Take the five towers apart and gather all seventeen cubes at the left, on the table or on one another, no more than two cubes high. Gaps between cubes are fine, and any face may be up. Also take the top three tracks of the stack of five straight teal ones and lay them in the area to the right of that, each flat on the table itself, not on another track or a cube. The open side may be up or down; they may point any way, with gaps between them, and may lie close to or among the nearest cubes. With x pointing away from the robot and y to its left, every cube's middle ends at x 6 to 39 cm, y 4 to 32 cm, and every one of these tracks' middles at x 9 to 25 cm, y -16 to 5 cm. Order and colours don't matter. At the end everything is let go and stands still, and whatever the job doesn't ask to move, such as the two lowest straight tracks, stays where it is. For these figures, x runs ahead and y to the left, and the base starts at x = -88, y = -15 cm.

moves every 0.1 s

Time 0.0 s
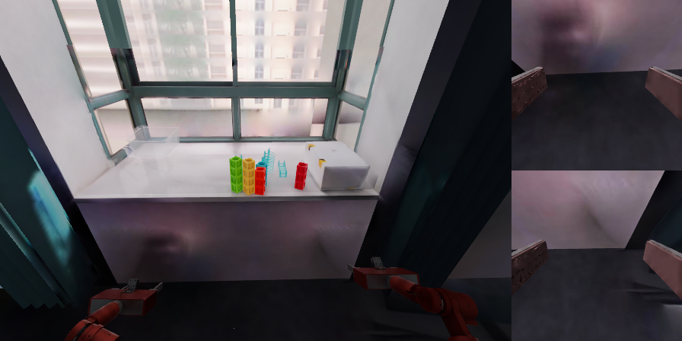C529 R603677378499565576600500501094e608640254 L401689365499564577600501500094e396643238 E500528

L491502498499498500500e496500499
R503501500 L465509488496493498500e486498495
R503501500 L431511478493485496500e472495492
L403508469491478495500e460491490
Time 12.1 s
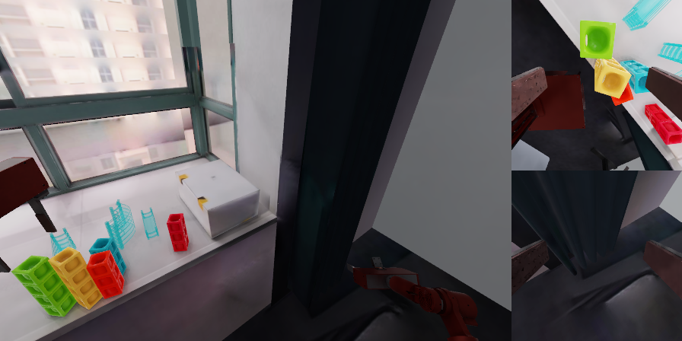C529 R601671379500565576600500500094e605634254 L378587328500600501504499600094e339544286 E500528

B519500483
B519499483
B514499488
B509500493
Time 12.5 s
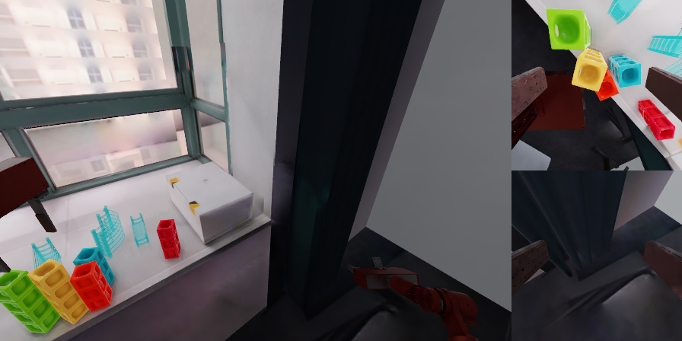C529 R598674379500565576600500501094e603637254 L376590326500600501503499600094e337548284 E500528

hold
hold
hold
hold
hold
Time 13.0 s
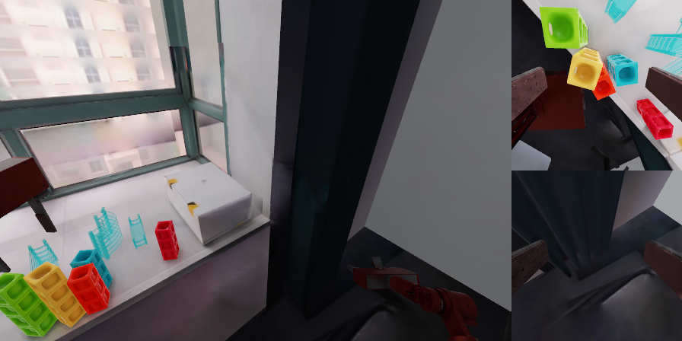C529 R598674379499565576600500501094e603637254 L376590325500600501503499600094e337548283 E505529

E792524
E792524
E749510
E680501
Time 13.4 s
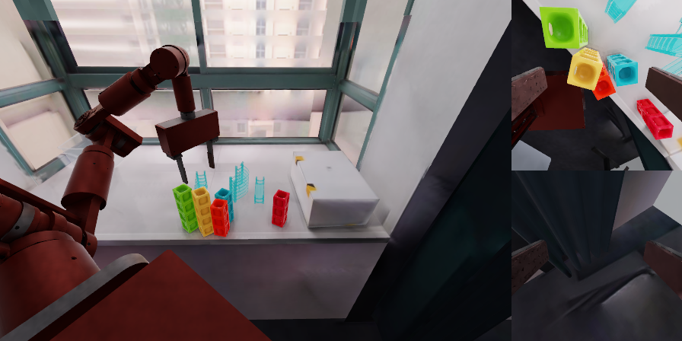C533 R667674287546565560579500439094e593637186 L458589381501600501564499577094e402547372 E539533

E608500
E537500
hold
hold
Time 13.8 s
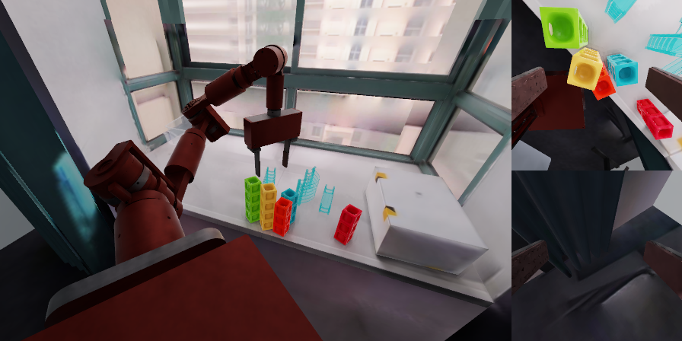C533 R674673220564565540553500415094e570636151 L512589382501600501587499550094e455547393 E558533

hold
L491505504e490505501
L470518511499501500500e466516502
L453528514499502500500e449524501
L460523510e456520498
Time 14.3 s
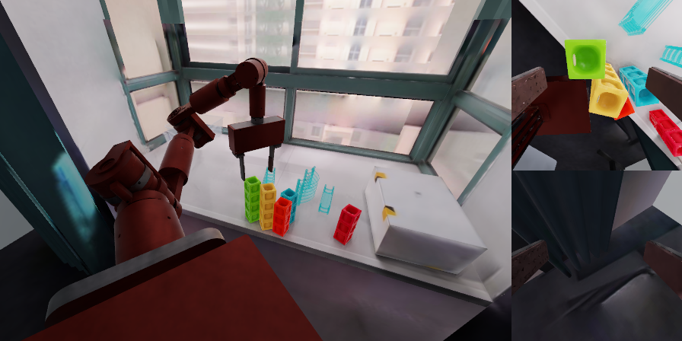C533 R674673221564565540553500415094e570636151 L499596386500600500588500548094e444552394 E558533

L482510504e480509498
L496502500
hold
hold
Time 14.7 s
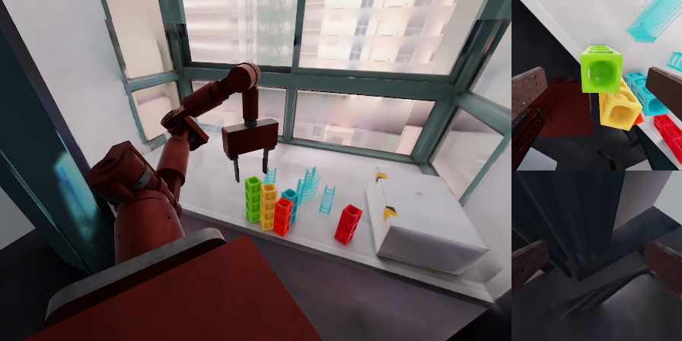C533 R674673220564565540553500415094e570636151 L496598386501600500588500548094e439554393 E558533

hold
hold
L501505501500501500476
L502509501500501500476
L501513500500500500489
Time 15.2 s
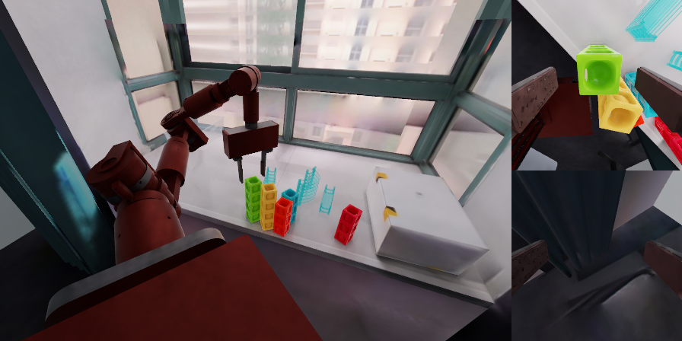C533 R674673220564565540553500415094e570636151 L497600387501600500588499547072e439555393 E558533

L500514500
L500515500
L500514500
L500514500
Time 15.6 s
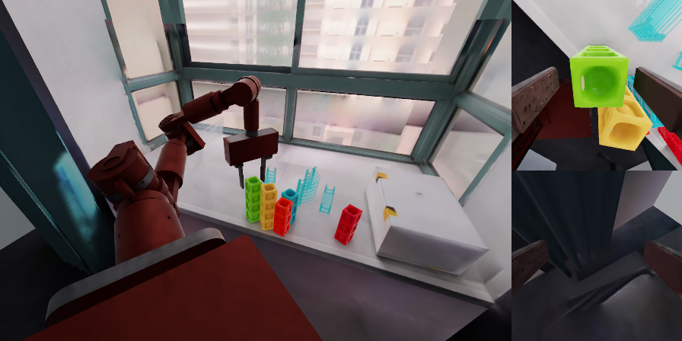C533 R674673220564565540553500415094e570636151 L497606387501600500588499547071e437557393 E558533

L500515500
L500515500
L499510500
L499509500e500509500
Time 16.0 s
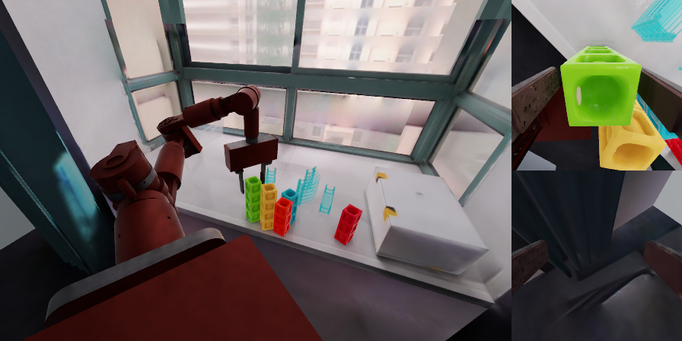C533 R674673220564565540553500415094e570636151 L497611387501600500588499547070e436559393 E558533

L500510500e501510500
L500511500
L500510500
L499508500
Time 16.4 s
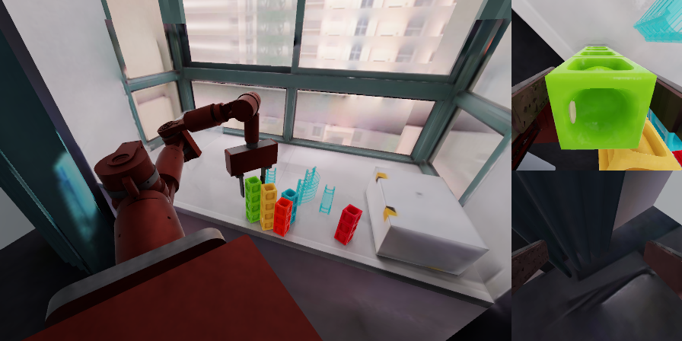C533 R674673220564565540553500415094e570636151 L497615387501600500588499547070e435562393 E558533

L499507500500500500489
L500507500500500500489
L500504500500501500470
L500501500500501500473
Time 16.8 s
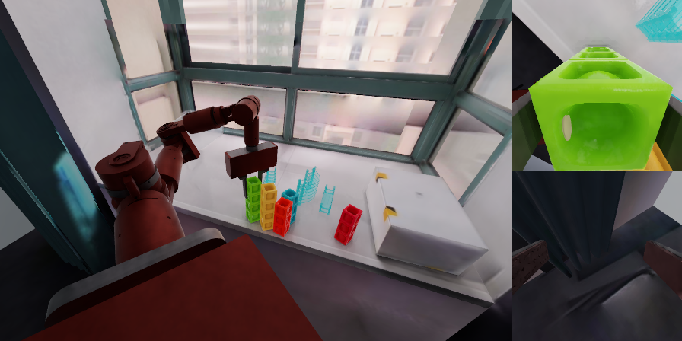C533 R674673220564565540553500415094e570636151 L497617387501600500588499547045e434563392 E558533

L500500500500500500488
L500500500500500500491
L500500500500500500491
L500500500500500500491
L500494500
L500488500
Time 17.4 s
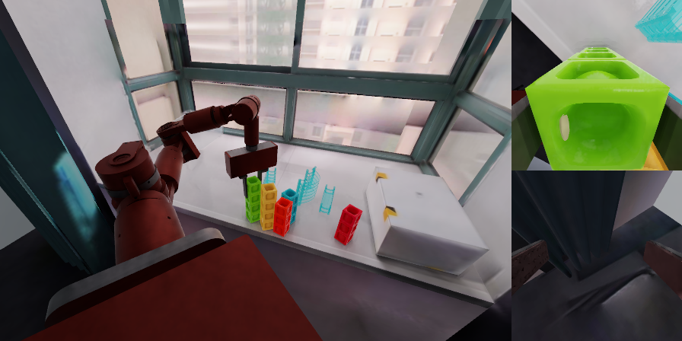C533 R674673220564565540553500415094e570636151 L497616387501600500588499547044e435563392 E558533

L500486500
L500486500e508502502
L501490500e507504501
L500498499
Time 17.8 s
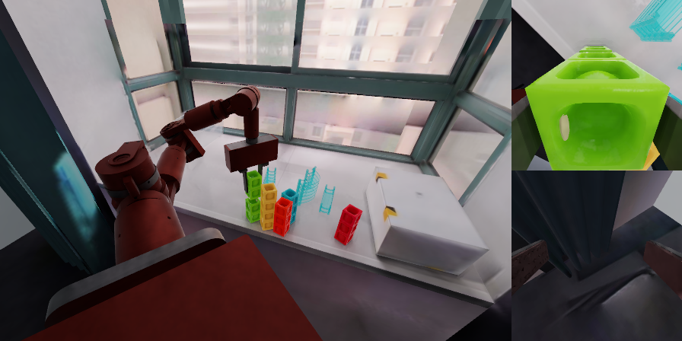C533 R674673220564565540553500415094e570636151 L497611387501600500589499546044e437563393 E558533

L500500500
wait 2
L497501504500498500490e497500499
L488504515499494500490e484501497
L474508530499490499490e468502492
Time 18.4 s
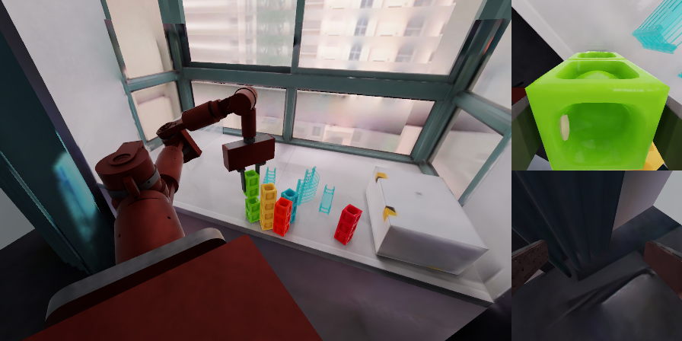C533 R674673220564565540553500415094e570636151 L494612391501600499586499551044e432563391 E558533

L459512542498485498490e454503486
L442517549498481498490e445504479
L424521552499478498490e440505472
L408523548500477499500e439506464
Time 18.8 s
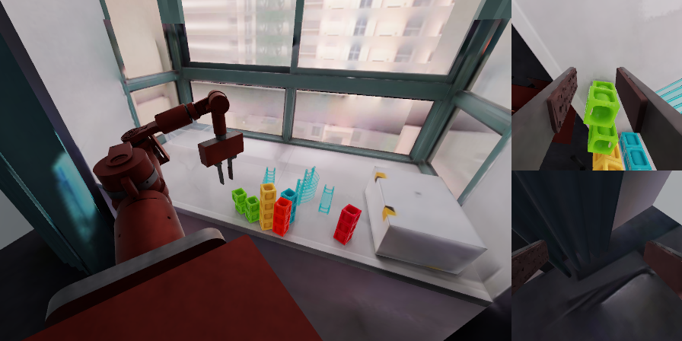C533 R674673220564565540553500415094e570636151 L467620412504600498569499573035e410565383 E558533

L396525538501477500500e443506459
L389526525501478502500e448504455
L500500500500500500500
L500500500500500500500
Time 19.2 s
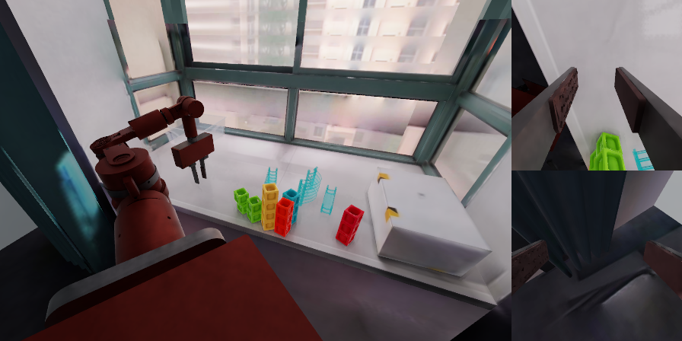C533 R674673219565565540552500415094e570636151 L445626420504600500556498583034e397566373 E558533

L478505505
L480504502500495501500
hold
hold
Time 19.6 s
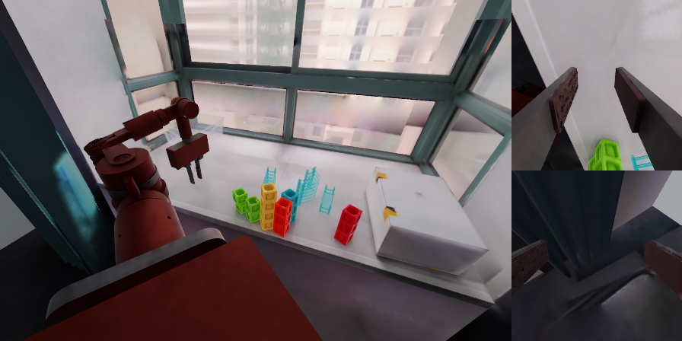C533 R674673220565565540553500415094e570636151 L438627421503600500552498585034e395566371 E558533

hold
L502495499500500500540
L504489499500500500540
L504486499500501500529
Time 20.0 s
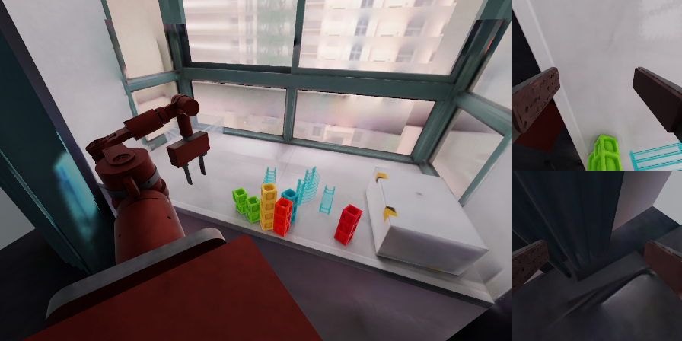C533 R674673220565565540553500415094e570636151 L439624420504600500553498585073e395566372 E558533

L504487498500500500509
L505487498
L503493499
hold
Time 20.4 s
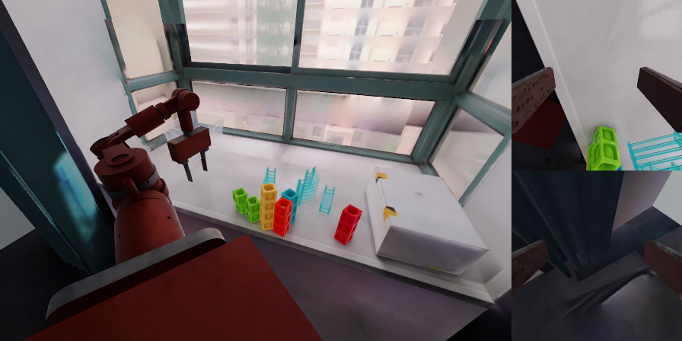C533 R674673220565565540553500415094e570636151 L441620420504600500552498585078e397566373 E558533

hold
hold
L516499498500504500500e507499506
L554498489501514501500e524497521
L591498472501525501500e544494533
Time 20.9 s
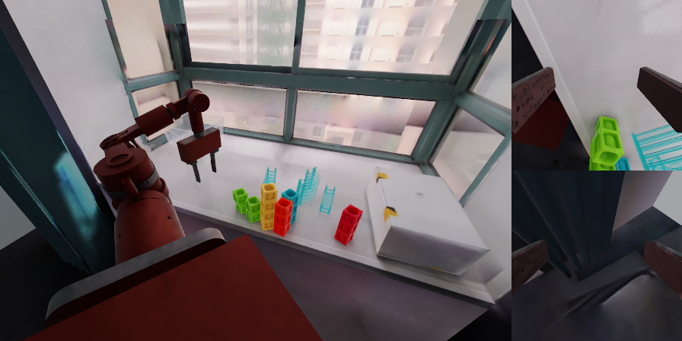C533 R674673220565565540553500415094e570636151 L456620416502600500564498577078e404566378 E558533

L602499455501530501500e556493536
L586500448501528502500e555493530
L551504458500519503500e539497518
L519502482500508501500e516499507
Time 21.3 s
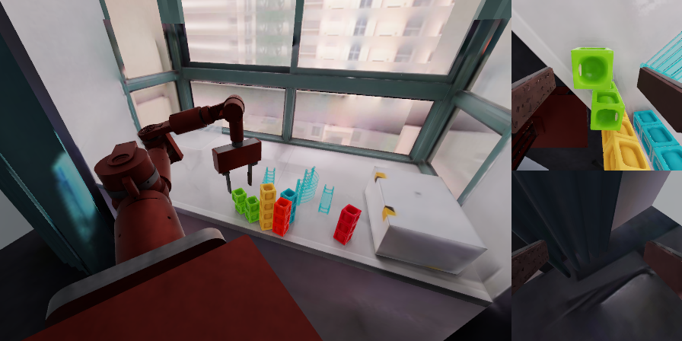C533 R674673220565565540553500415094e570636151 L485620398501600500585499553078e422563389 E558533

L504500497
hold
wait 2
L499507501
L499512501
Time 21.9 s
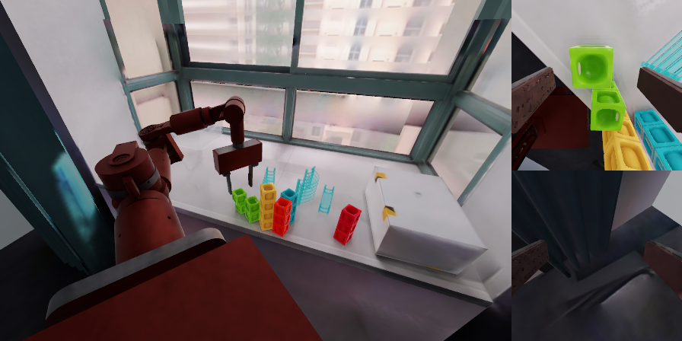C533 R674673220565565540553500415094e570636151 L485621398501600500585499552078e422564389 E558533

L499514500
L499515500
L499512500
L499512500
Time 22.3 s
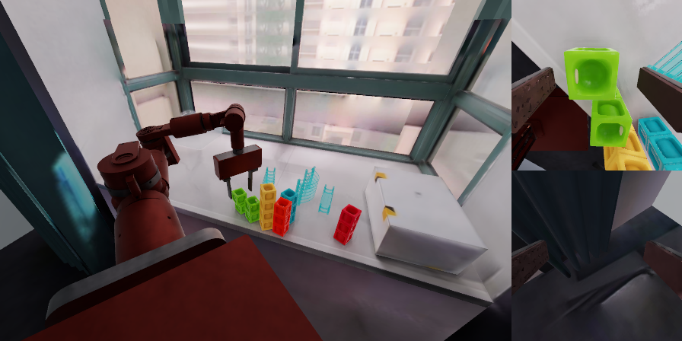C533 R674673220565565540553500415094e570636151 L485627398501600500585499552078e421564388 E558533

L499513500
L498514501
L498514501
L499512500
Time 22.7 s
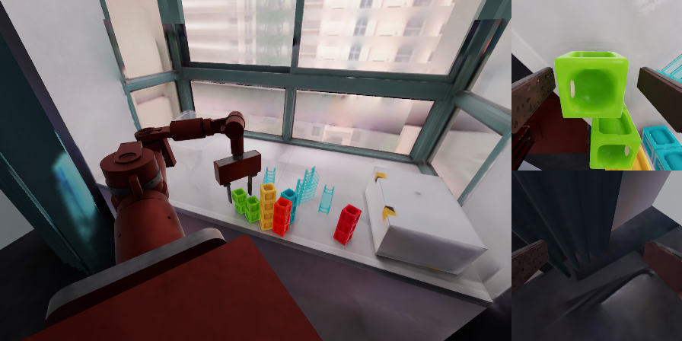C533 R674673220565565540553500415094e570636151 L485632399501600500585499552078e419565387 E558533

L500511500
L500511500
L499511500
L499510500
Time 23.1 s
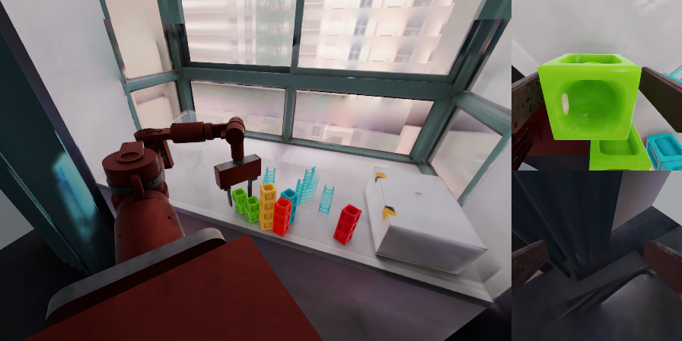C533 R674673220565565540553500415094e570636151 L485637399501600500585499552078e419565387 E558533

L500508500
L500507500500500500481
L500507500500500500481e500507499
L500504499500500500467e500506499
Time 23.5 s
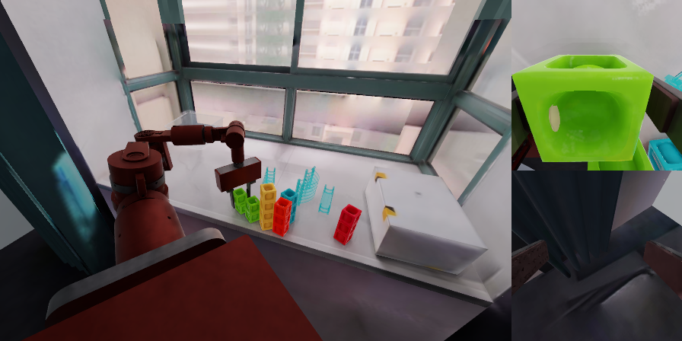C533 R674673220565565540553500415094e570636151 L485639399501600501585498552054e419567387 E558533

L498503498499500501473
L500500500500500500487
L500500500500500500490
L500500500500500500490
L500500500500500500490
L500494500
